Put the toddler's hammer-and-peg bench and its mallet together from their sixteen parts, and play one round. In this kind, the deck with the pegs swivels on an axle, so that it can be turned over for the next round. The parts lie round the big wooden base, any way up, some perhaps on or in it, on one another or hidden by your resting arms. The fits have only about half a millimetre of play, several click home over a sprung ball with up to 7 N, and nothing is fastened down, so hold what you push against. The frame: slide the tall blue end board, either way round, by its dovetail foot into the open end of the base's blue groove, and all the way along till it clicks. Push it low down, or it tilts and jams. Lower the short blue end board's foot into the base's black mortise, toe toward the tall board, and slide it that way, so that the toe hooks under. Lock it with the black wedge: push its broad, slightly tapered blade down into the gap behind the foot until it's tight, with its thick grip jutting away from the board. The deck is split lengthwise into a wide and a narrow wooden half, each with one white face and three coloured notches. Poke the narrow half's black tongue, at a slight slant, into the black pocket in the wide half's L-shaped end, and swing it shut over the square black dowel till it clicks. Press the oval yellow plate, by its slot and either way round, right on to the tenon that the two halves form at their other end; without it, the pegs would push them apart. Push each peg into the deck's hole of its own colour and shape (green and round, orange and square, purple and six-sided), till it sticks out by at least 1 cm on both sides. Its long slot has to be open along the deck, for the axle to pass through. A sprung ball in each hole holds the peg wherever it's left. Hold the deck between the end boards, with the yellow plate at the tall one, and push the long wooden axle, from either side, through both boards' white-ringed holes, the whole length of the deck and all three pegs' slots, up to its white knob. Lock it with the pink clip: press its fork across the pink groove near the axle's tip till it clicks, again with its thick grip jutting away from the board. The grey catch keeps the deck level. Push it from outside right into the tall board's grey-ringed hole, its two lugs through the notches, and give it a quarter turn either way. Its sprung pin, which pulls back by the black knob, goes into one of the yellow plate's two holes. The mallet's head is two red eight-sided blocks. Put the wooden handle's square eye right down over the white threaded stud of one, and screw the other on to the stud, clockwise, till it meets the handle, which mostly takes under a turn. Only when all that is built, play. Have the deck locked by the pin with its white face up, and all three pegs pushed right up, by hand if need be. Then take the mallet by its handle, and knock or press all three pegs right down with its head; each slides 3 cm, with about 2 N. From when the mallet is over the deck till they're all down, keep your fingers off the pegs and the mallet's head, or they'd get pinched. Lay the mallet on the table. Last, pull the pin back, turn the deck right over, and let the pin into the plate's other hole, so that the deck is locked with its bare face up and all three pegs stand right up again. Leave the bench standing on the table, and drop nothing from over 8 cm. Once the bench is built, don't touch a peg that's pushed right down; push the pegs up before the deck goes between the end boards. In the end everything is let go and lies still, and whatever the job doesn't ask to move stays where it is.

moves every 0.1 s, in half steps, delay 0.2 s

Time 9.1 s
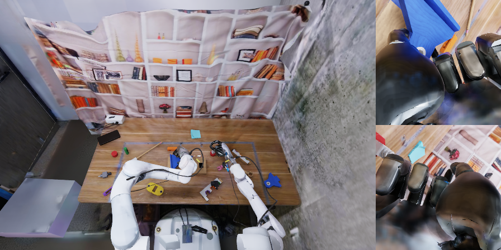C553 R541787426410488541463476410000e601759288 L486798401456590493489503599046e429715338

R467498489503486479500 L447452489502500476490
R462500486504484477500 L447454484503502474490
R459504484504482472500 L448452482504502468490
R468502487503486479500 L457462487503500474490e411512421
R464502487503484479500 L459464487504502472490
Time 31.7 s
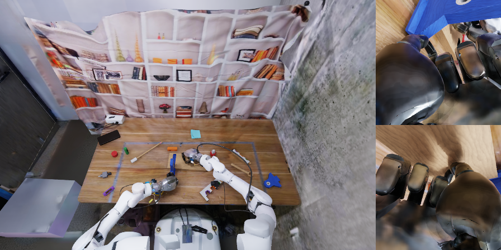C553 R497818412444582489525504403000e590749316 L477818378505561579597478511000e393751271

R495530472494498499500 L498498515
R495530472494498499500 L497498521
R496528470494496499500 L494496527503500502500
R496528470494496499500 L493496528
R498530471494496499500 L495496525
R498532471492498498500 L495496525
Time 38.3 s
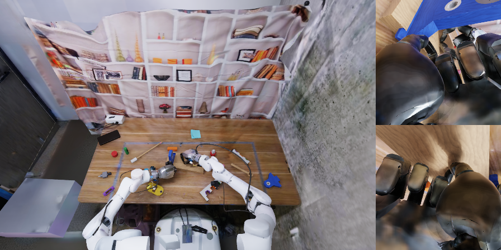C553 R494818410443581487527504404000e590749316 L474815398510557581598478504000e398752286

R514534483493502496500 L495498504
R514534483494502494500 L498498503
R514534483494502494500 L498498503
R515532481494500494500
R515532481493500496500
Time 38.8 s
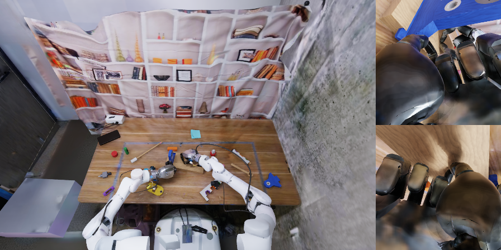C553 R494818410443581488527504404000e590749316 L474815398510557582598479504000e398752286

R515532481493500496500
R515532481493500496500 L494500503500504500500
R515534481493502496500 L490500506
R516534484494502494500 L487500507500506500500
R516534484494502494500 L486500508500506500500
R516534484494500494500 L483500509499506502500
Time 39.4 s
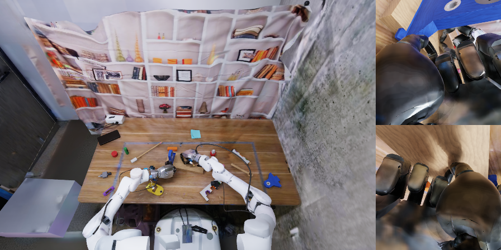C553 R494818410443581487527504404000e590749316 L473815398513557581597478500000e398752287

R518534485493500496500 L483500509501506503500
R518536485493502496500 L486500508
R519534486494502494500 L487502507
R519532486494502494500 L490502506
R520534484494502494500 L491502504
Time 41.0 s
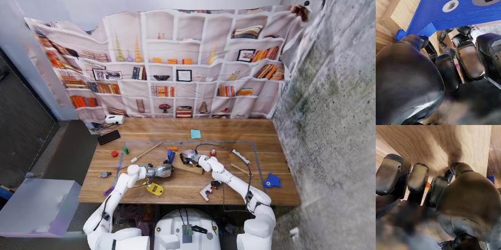C553 R493818410443581487527504404000e589749316 L471814399520557580597477492000e398750291

R520536484494502494500 L487506507e492488510
R520536484494502494500 L500506496e493490505
R520538484494502494500 L508508490
R520538484494502494500 L509506491
R520538484494502494500 L508506490
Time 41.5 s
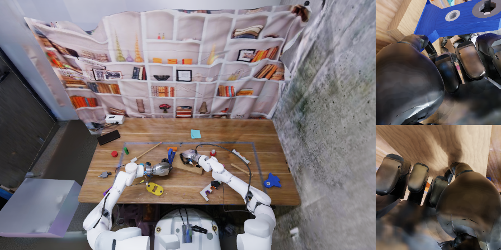C553 R493818410443581487527504404000e589749316 L468814402519557580597479492000e398748293

R520536484494502494500 L508506490
R520536484494502494500 L508506490
R520534484494502494500 L507506492
R520534484494502494500 L507506492
R520534484494502494500 L500506479501494510500
R520534484494500494500 L494508469503486523500
R520536484494500494500 L491508458503482527500
R520536484493502496500 L498496462506486522500
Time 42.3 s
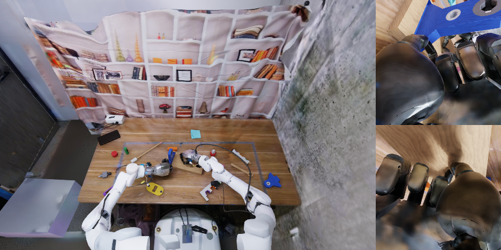C553 R493818410443581488527504404000e589749316 L466816400510557581599487497000e396747291

R520536484493502496500 L504494472504492514500
R520536484494502494500 L507504483502498505500
R520534484494502494500 L506510494
R520534484494502494500 L504514497502500501500
R520534484494502494500 L504510497
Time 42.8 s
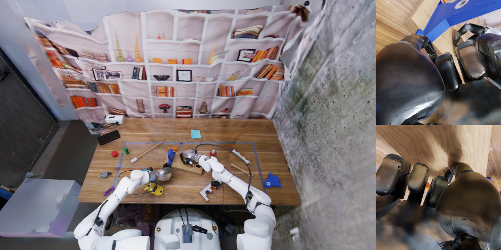C553 R493818410443581487527504404000e590749316 L465817395497555583600499504000e392746285

R520536484494502494500 L506508501
R520536484494502494500 L508508507
R520538484494500494500 L510506508
R520538484494500494500 L509500505
R520536484494502494500 L506496501
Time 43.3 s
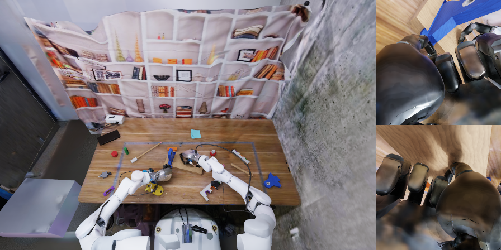C553 R493818410443581487527504404000e590749316 L465820396496555584600500505000e393747285

R520534484494502494500 L507496499
R520532484494502494500 L505496498
R520532484494502494500 L505498498
R519534486494502494500
R519534486493502496500
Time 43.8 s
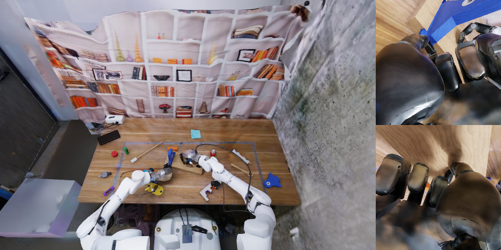C553 R493818410443581488527504404000e590749316 L466820396496555584600499505000e394747285

R519536486493502496500
R514536487495502497500
R508542490497500498500
R508544490
R511554484494502494500e491510495
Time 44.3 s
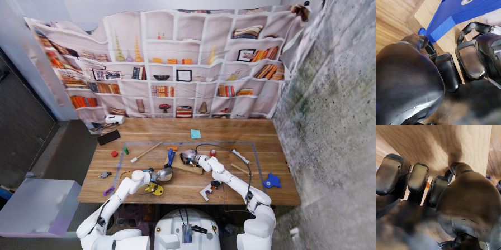C553 R493818411442580488527505404000e589749316 L466820396497555584600499504000e394747285

R511556485494502494500
R500500500500500500500
R500500500
R505506496
R504506500
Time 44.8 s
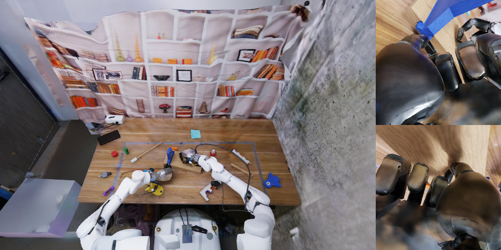C553 R492818411441580488527506404000e588750317 L466820396497555584600499504000e394747285

R503504499
R503504499
R501492503 L498500503
R500478504 L496498507499498502500
R488478521 L495500509
R477482537 L496500507
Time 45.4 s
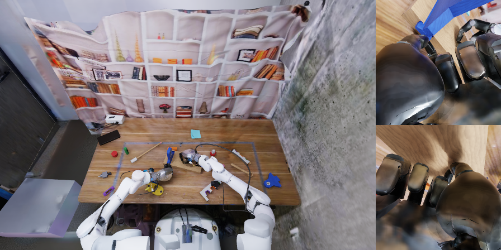C553 R492818411442580488527505404000e587749317 L466820397496555584600499505000e394747286

R472490542 L496500507
R473494535 L497502505
R478492531 L497502505
R482494524 L498504503
R485496519 L496502503
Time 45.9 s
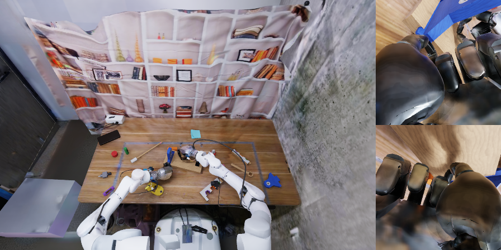C553 R488817419442580488527505404000e582748322 L465819398496555584600500505000e394747287

R485498515 L498502503
R486498513 L498502503
R490496510 L497502501
R493502505 L498504499
R495506502
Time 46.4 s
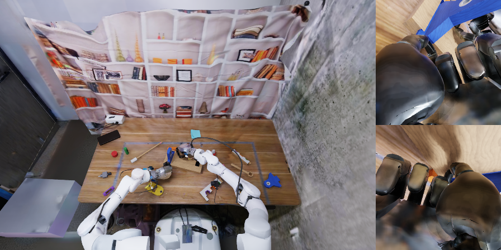C553 R486818423442580488527505404000e577746325 L465819399496555584600500505000e394747287

R496506500
R496502500
hold
hold
hold
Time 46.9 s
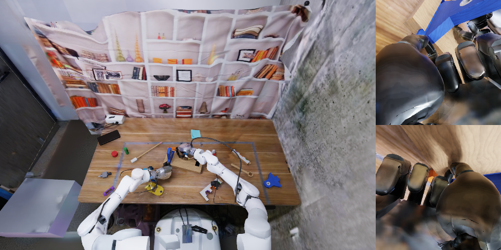C553 R485818423441580488527506404000e576746325 L464819399496555584600500505000e394747287

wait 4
R497504496
R498506495498500499500
R500510491
R500512491
R501516489497500496500
R502518488
R503520486
R504524484
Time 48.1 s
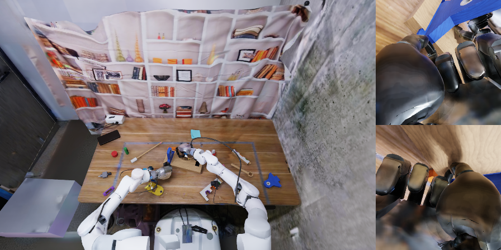C553 R485818423441580489527506404000e576746325 L464819399496555583600500505000e394747287

R505526482495498497500
R506530481495498497500
R509532480493500496500
R510534478494500494500
R509538475494500494500
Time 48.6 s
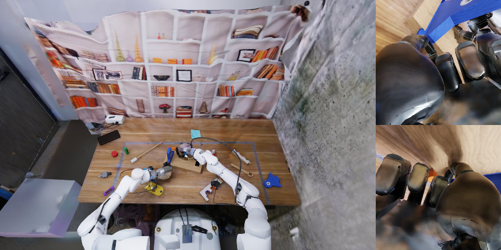C553 R485818423441580489527506404000e576746325 L464819399496555583600500505000e394747287

R510540474494498494500
R513544473492498493500
R513546473492498493500
R514548471490500492500
R515552469490500492500
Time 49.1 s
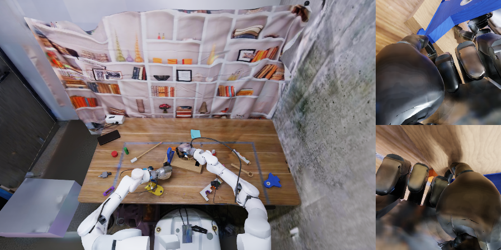C553 R485818423441580489527506404000e576746325 L464819399496555583600500505000e394747287

R515552469490500492500
R515550469490500492500
R515550469490500492500
R515550469492500493500
R515550469492498493500
R515550469490498492500
R515550469490500492500
R515550469490500492500
R515550469492500493500
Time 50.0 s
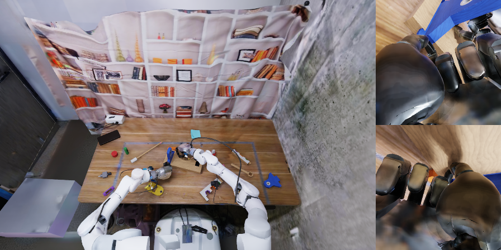C553 R485818423441580489527506404000e576746325 L464819399496555583600500505000e394747287

R515550469492500493500
R515550469492500493500
R515550469490498492500
R515550469490498492500
R515550469490500492500 L501498507
R515550469490500492500 L504498514
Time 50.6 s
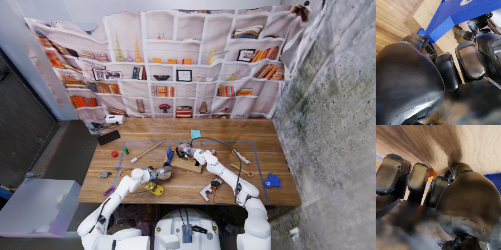C553 R485818423441580489527506404000e576746325 L464820399496555583600500505000e395747288

R515550469492500493500 L503496515
R515550469492500493500 L502496513
R515550469492500493500 L500496512
R515550469490498492500 L502496513
R515550469490498492500 L502494513
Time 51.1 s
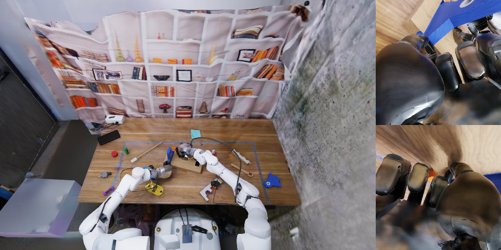C553 R485818423441580489527506404000e576746325 L465819401496555583600500505000e395748289

R515550469490500492500 L502494513503500499500
R515550469492500493500 L502494513
R515550469492500493500 L502494513
R515550469492500493500 L501494514
R515550469490500492500 L501492514
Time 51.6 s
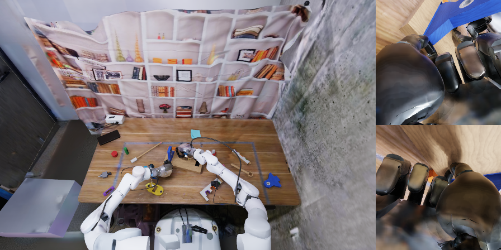C553 R485818423441580489527506404000e576746325 L466819403496555584600500505000e396748291

R515550469490500492500 L503492515
R515550469490498492500 L503492515
R515550469490498492500 L500492512
R515550469490500492500 L501494507
R515550469492500493500 L501494507
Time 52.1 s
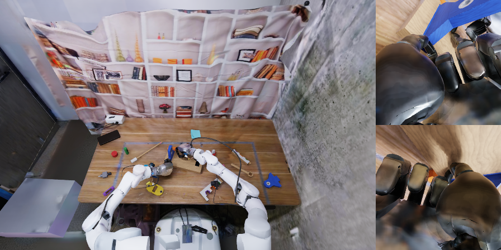C553 R485818423441580488527506404000e576746325 L466819405496555583600500505000e397748292

R515550469492500493500 L501494507
R515550469492500493500 L499494506
R515550469490500492500 L499494506
R515550469490500492500 L501494507
R515550469490498492500 L501494507
R515550469490498492500 L499494506
R515550469490500492500 L499494506
R515550469492500493500 L501494507
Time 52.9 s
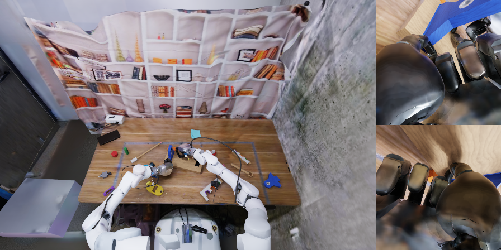C553 R485818423441580488527506404000e576746325 L466819405496555583600500505000e397748292

R515550469492500493500 L501494507
R515550469492500493500 L499494506
R515550469490500492500 L499494506
R515550469490500492500 L499494506
R513544473492500493500 L501496503
R511538476494500494500 L500498500500500500500
R509530480494500494500 L498492492
R507524483496500495500 L495486484
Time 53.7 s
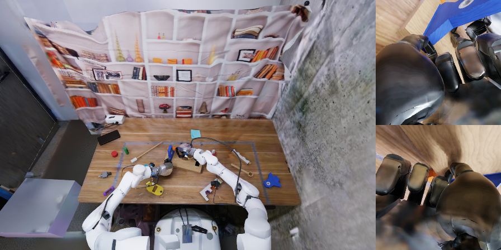C553 R485818423441580489527506404000e576746325 L466819405496555583600500505000e397748292

R505518487 L492482482
R501512489497498498500 L491482479
R500506491 L493488487
R500500496500500500500 L497494496
R499488497 L499496502
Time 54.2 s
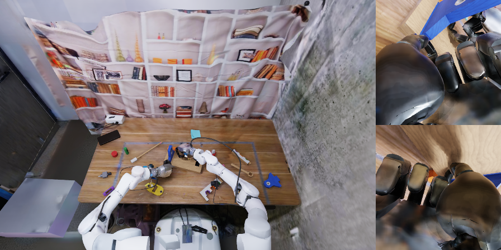C553 R485818423442580488527506404000e576746325 L465816401496555583600500505000e394747289

R497478496 L498496503
R498472499 L498496503
R497478501 L498496503
R499480502 L498496503
R499480502
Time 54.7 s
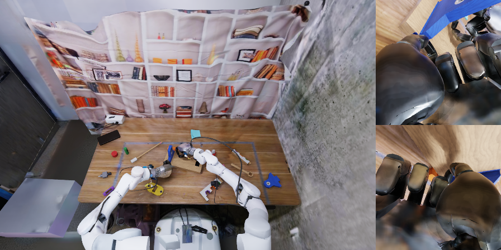C553 R485816422442581489526505404000e578746325 L465816401496555583600500505000e394746289

R498476503
R498476503
R498476503
R498480503
R498486503
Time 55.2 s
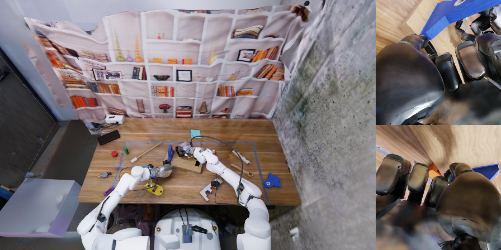C553 R485812422442581488526505404000e579746325 L465816401496555583600500505000e394746289

R499490502
R499492502
R499492502
R499494502
R499496502
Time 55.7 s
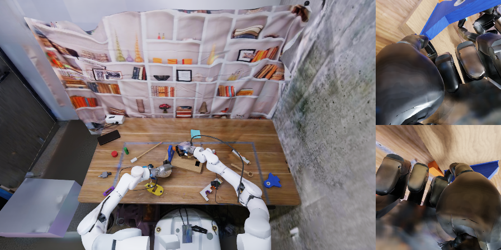C553 R485811422442581489526505404000e579746325 L465816401496555583600500505000e394746289

hold
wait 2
R497496496499508511540 L501482482
R494494494497516521540 L502464464
R496500491497518526540 L482452467497498501500
R498504487496516523528 L463450480
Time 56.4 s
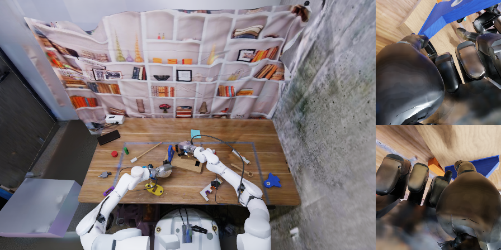C553 R484809423436576492521507402034e580747323 L465812398496555584600499505000e392744287

R500504491497514517519 L456452493500496500500
R498500492497514517507 L457452492
R496498491498514520500 L454452488
R498500492499512518500 L457454492
R498504492499514518500 L456452493
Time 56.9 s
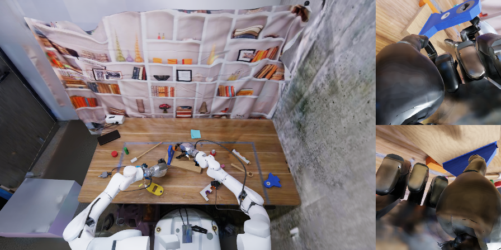C553 R484808422423563500507508401061e581753316 L455800395495556583600498508000e385734282

R498500492498514520500 L455450491
R492502489496512519500 L457454492
R493502492497512517500 L463462493501502503500
R495500493498510512500 L470470492e494488483
R497502494499508511500 L473474494e498502483
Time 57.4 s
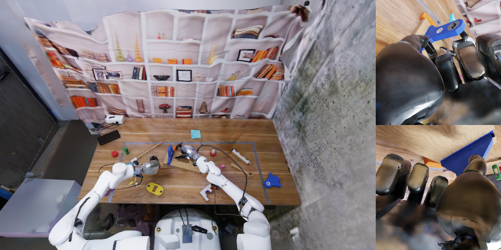C553 R483807421414551508495507400061e581758310 L445788393495556583600499507000e380724278

R496500495500506509500 L481480494500502500500
R497500494498504508500 L482484495
R497502494499504506500 L483488497e501514489
R497500498500504504500 L486490497e506524490
R495500497 L493494496
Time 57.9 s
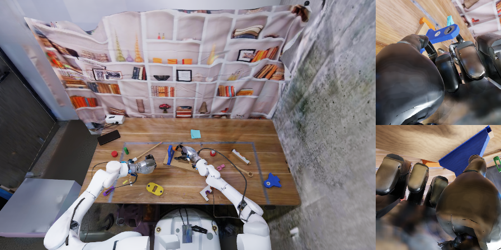C553 R483807420411545512489505401061e580761306 L441782393496555583600500505000e379722275

R496498495499510513500 L497498498
R493494492498516524500 L499504497
R490502485496520528500 L502504497e509526496
R492500486498520529500 L501504498e509530496
R492502489497512517500 L504500497
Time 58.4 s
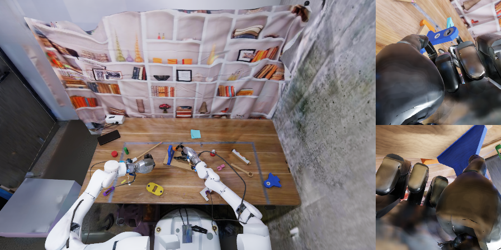C553 R482805419408533521479503402061e578764303 L439782393495555583600501505000e379725274

R498508492497504505500
hold
hold
hold
hold
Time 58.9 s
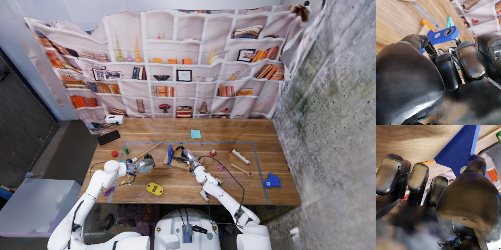C553 R482806418407526526473500404061e576766299 L440781392496555583600500506000e380727274

hold
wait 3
R486502504
R474506506502500501500
R471506507
R476508505
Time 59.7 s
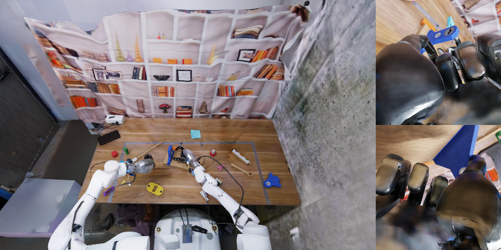C553 R479806418407525526473500404061e574766299 L440782392496555583600500505000e380728274

R483506506
R483504506
R488502505
R489502503
R488504505
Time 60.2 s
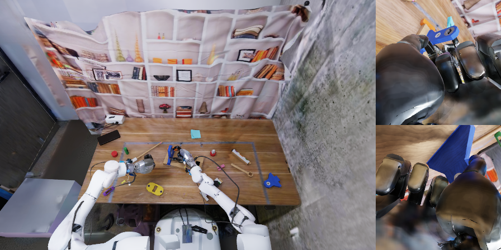C553 R475807419407525526473500404061e570766301 L440782392496555583600500505000e380728274

R485504506
R491502504
R496500503500500500460
R499500502500500500460
R499500502500500500460
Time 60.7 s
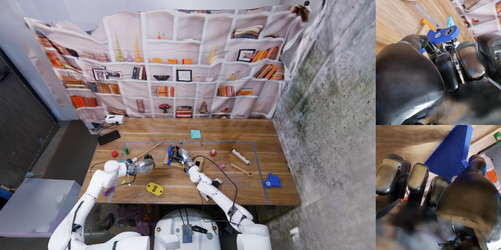C553 R472808420407525526473500404049e568766302 L440782392496555583600500505000e380728274

R502500501500500500460
R502500501500500500460
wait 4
R502498492500494500490
R504496484500488500490
R506496476501484498490
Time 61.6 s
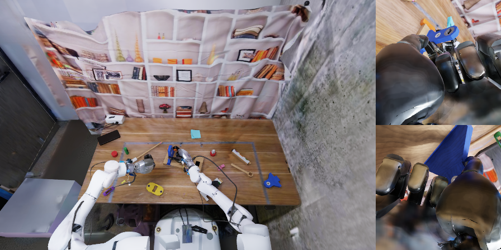C553 R472808420406525525475500403049e569766302 L440782392496555583600500505000e380728274

R506496473503482499490
R505496471502480501490
R505496471500480500490
R507496474500482500490
R506496476502482501490
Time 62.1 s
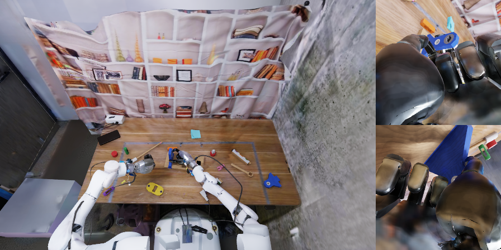C553 R474808413404525509490499400049e575765302 L440782392496555583600500505000e380728274

R504498484502488501490
R502496488501490498490
R503496486501490498490
R502496485502490501490
R500496488502492501490
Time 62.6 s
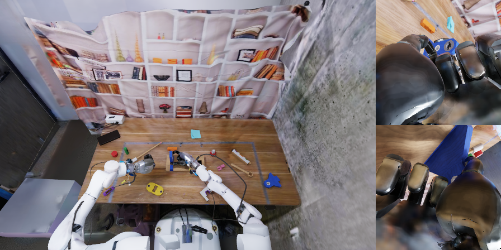C553 R475808408403526498502500400049e579763303 L440782392496555583600500505000e380728274

R501498489500492500490
R502500488500490500490
R502500488502490501490
R502500492
hold
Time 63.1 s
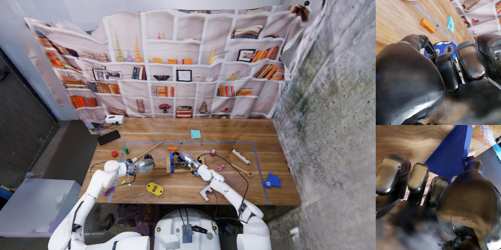C553 R475808405404525491509500400049e580762304 L440782392496555583600500505000e380728274

hold
hold
R500500500500500500518
R500500500500500500518
R500500500500500500516
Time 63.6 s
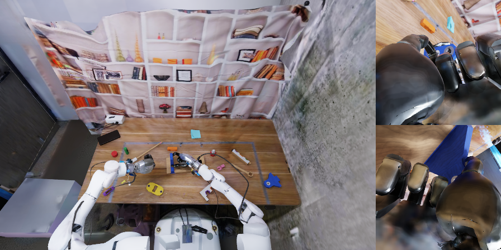C553 R475808404404525490510500401049e581762305 L440782392496555583600500505000e380728274

hold
hold
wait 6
R513492501
R529482502
R538478505
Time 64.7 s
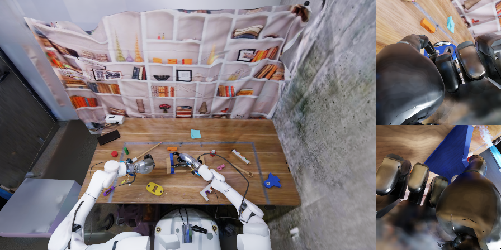C553 R476807404404525490510500401061e582761304 L440782392496555583600500505000e380728274

R540478506
R552486497502498492507
R568492490504498484507
R577494486505498480500
R574494482505496478500
